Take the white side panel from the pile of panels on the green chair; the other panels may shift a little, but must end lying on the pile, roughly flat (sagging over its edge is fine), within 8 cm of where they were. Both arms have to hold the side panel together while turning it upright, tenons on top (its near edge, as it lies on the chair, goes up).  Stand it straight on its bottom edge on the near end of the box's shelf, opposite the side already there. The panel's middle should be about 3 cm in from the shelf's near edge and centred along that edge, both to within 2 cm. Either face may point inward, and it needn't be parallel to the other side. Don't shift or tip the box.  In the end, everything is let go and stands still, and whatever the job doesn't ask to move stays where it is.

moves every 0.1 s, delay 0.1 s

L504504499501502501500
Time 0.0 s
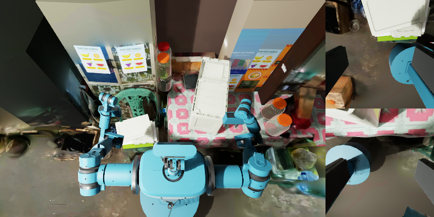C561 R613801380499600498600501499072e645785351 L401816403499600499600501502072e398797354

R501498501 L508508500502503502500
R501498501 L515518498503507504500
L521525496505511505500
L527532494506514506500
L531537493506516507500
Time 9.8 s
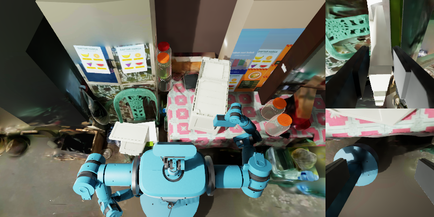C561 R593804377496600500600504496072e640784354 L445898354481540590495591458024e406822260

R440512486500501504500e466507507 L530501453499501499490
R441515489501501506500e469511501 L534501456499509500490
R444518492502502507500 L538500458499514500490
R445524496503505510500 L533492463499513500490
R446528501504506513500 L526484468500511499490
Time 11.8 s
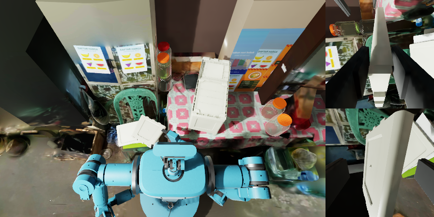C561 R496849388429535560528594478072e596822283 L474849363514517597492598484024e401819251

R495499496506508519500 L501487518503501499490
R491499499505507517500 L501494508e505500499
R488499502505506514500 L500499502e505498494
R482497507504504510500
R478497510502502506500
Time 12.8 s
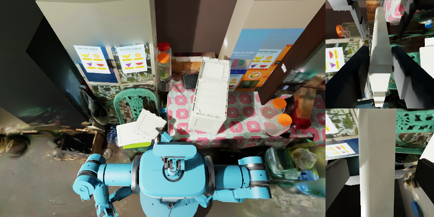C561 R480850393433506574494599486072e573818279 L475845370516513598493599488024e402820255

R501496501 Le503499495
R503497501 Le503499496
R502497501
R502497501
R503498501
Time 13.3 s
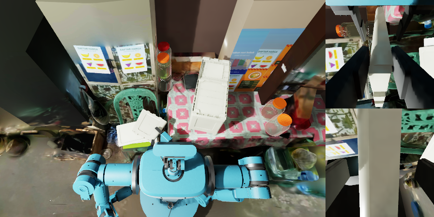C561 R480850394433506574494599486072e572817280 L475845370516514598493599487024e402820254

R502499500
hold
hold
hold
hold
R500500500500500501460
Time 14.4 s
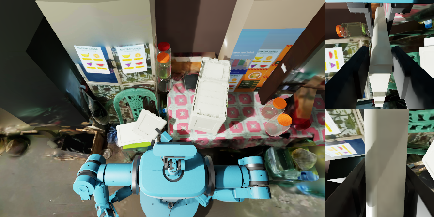C561 R480848394433504574492599487024e573818281 L475845370516514598493599487024e403820254

R500499500500500500477
R500500500500500500477
R499504503497500502490 L500500503497500502490
R499506505494500504490 L499500506495500504490
R498509508491500505490 L498500509491500505490
R497512510489500507490 L498501512488500507490
R495511510487500508490 L497499513487500508490
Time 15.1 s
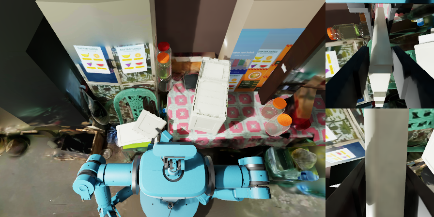C561 R480852397432508573485596476024e573818284 L475846373515525596486596477024e409819250

R494512511485500508490 L497498515485499508490
R494510510485500509490e504500520 L497496515485499508490e531503515
R494509509486500509490e505500520 L498495515485500508490e515513534
R494507509486500509490 L500492517486501508490
R493505508485500509490 L500491517486500508490
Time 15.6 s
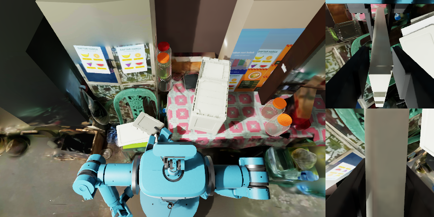C561 R476858401430516570470582451024e573817293 L473845380508553584470582451024e427818254

R492503507485500509490 L499489516486500508490e522509554
R492501506486500509490 L499488516486500509490e516509563
R491499506486500509490 L499486518486500509490
R490498505486500509490 L499486518486500508490
R490495504485500509490 L499484517486500508490e516494571
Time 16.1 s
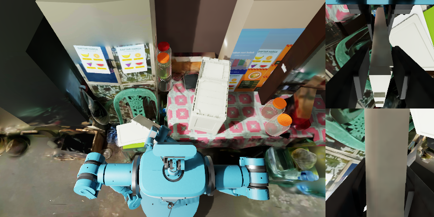C561 R471859404427523564457558431024e573816300 L471841388497575566457558431024e441820282

R491493504485500509490 L499483517485500509490e500493584
R490491503485500509490 L498480519486501509490
R490489503486500509490 L497479519487500509490
R489486503486500509490 L498479518486500509490e497473575
R489485502485500509490 L498477519486501509490e495467573
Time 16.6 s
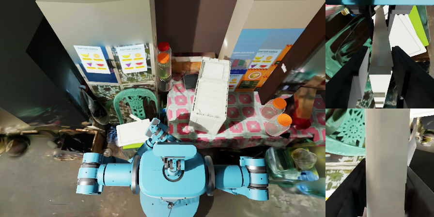C561 R466855405422527557449527418024e571815305 L470833395482589541449527418024e446813320

R490484502487500508490 L497478517487501509490
R491483501488500507490 L497479516488500508490
R493487500491500506490 L498483512491500506490
R494489501494500504490 L498487509494500505490
R497495500497500502490 L499493505497500502490
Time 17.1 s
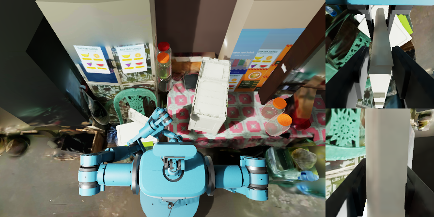C561 R462847407419527552446501416024e571813310 L469824402469593521447501415024e446798346

L500497502
hold
hold
hold
L500500500500500500525
L500500501500500500525
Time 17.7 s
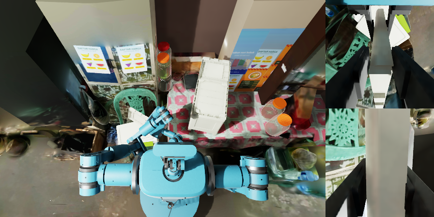C561 R461846407419527551446499416024e571813310 L468823402468593519447499415026e446795349

L500500500500500500519
hold
hold
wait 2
L498496501
L497491502
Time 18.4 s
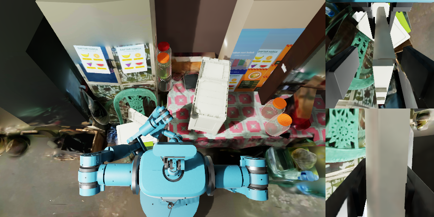C561 R461847407419528551447499415024e571813310 L469822402468593520447500415048e445795350

L489485505
Re506500506 L481481507e478489521
Re507500507 L466485510e462493524
L453489513
L447494512
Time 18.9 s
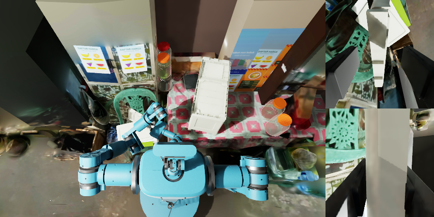C561 R462848406419529551447499415024e573814311 L458814406469593520447500415048e435791357

L443496512
R503495500 L444497512e445497511
R506491499 L443497512e443494510
R511485497500499500490e515506498 L440495512500500500500
R516479495e521507498 L441496511
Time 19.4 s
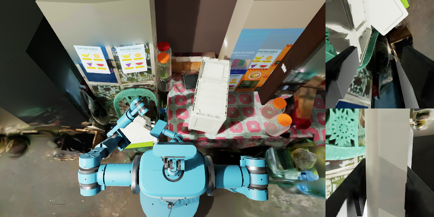C561 R463844406418528550447499415024e574814310 L428813412469593519446500416048e410791361

R522472494 L444497511
R526465493500499500490 L447497511
R531459492 L461497508
R533456491500499500490 L474498505e475492500
R534454491500498500490e534504509 L488499502e485494501
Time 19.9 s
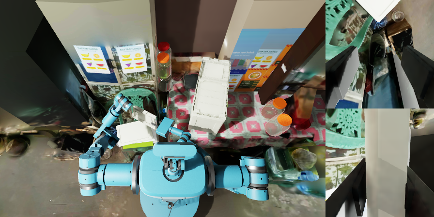C561 R476826402417529548449499414024e585818308 L403811418469593519447500416048e390789361

R535455492e536502515 L495499500
R537458495501498499490
R536458495501497500490
R539457497500497500490
R540458498500497500490
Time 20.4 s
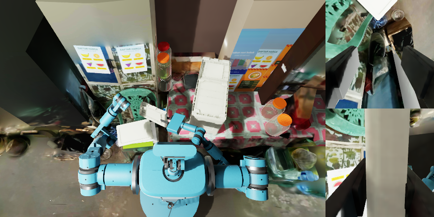C561 R495803398415529544454499411024e602818314 L401811418469593519446500416048e387788361

R541458500501497500490
R542459501500497500490e529487526
R542461503500497500490e528486525
R542460503500497500490
R545464504500497500490
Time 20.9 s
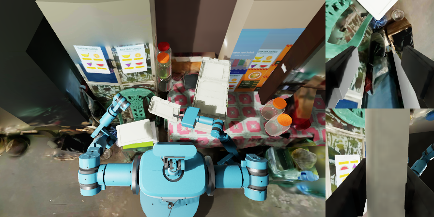C561 R517781397412529538460499408024e619812327 L401811418469593519446500416048e387788361

R545468504500497500490
R549474505500497499490
R550481505500497499490e533484506
R555487505500498500490e532488498
R556492506499498500490 Le496496502
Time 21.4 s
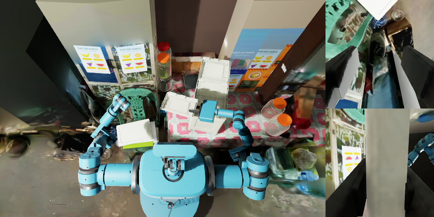C561 R543767398409529531468500405024e639802335 L401811418469593519446500416048e387788361

R558498507499498499490 Le496496502
R559500507499499500490
R560501507498499500490
R559501507498498499490
R555501506
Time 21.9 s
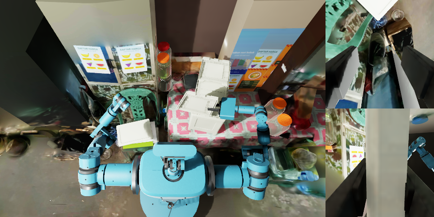C561 R573765399407529525474500403024e656796330 L401811418469593519447500415048e386787361

R549501506498499500490e515491497
R539501505e510492500
R531500505499500500490
R522502504
R515502503
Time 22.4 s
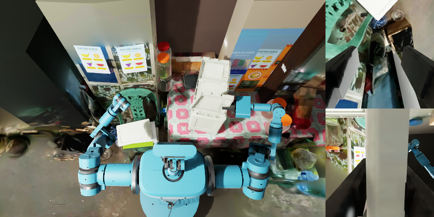C561 R595765401407528522478500403024e663792328 L401811418469593519446499416048e386787361

R507501502
R502501502
R501502502
R501502502
R500502502
R500502502
R501501501
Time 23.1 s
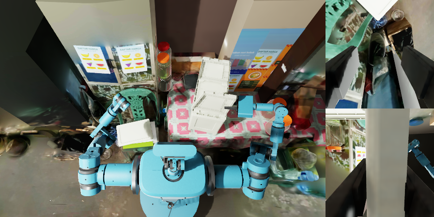C561 R598765401407528522477500403024e664791328 L401811418469593519446499416048e386787361

hold
hold
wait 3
R501505500
R503510500499499500490
R504511500
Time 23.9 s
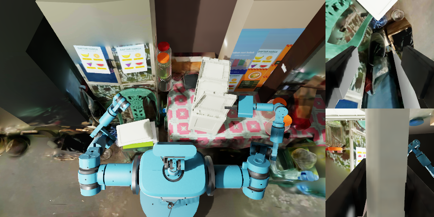C561 R598766402407529522477499403024e664791327 L401811418469593519446499416048e386787361

R504510500
R503509499
R503508500
R502506500
R501504500
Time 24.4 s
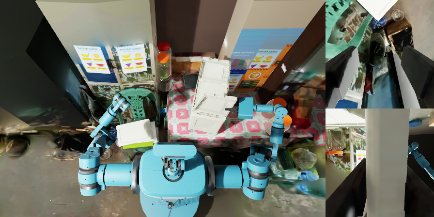C561 R600771402407529521477499403024e664792326 L401811418469593519446499416048e386787361

R501502500
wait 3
R500501500
R500502500
R500503499500501499490
R500503499
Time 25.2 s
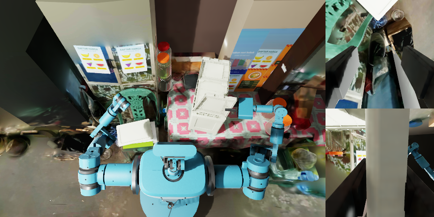C561 R601772402407530522477499403024e664792325 L401811418469593519446499416048e386787361

R500502499
R500502500
R500502500
R500503500
R500500500
R500500500
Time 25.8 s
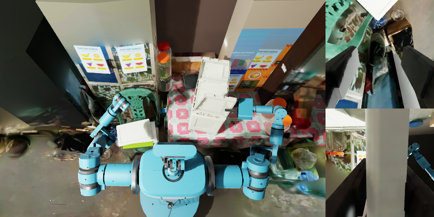C561 R601773401407529522476499403024e664793324 L401811418469593519446499416048e386787361

hold
hold
R500500500500500500521
R500500500500500500521
R500500500500500500516
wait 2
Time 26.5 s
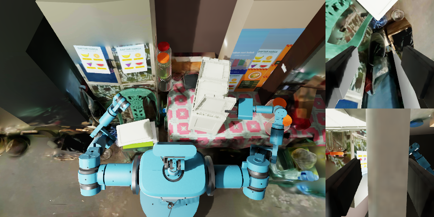C561 R601773401407529522476499403044e665793324 L401811418469593519446499416048e386787361

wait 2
R506499499500500500507
R511497497500500500507
R523492495500500500506
R532489493
R535489493
R535489493
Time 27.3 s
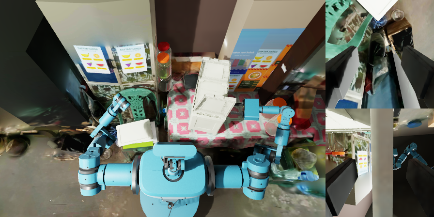C561 R611770398407530521477498403054e669790322 L401811418469593519446499416048e386787361

R525491496
R517494497
R508497498
R502499500
hold
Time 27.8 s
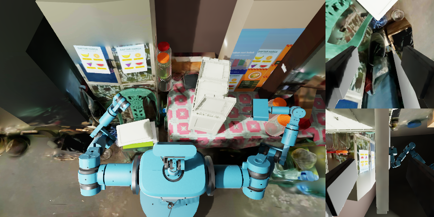C561 R621767396407530522477498403054e673786321 L401811418469593519446499416048e386787361

hold
hold
hold
hold
hold
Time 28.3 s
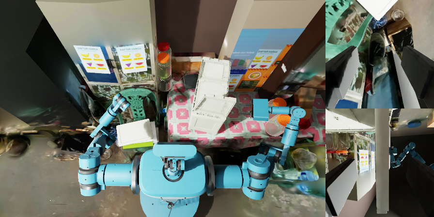C561 R621767396407530522477498403054e673786321 L401811418469593519446499416048e386787361

hold
hold
hold
hold
hold
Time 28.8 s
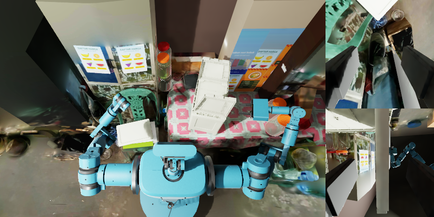C561 R621767396407530522477498403054e673786321 L401811418469593519446499416048e386787361

hold
hold
hold
hold
hold
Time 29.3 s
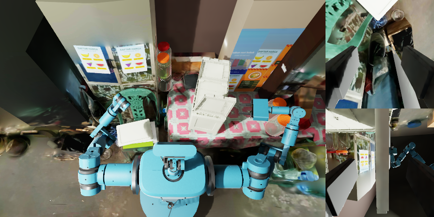C561 R621767396407530522477498403054e673786321 L401811418469593519446499416048e386787361

done
